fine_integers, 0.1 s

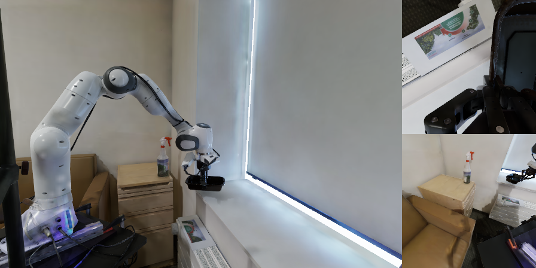R 545 -361 120, 22 8 -97, 91 33 23, 11. Camera -379 -821 531, 88 46 -12, 47 -88 2
54523,-36130,12003,17171,24478,2863,1057

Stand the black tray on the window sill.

57233,-39944,11412,17395,24404,2684,0
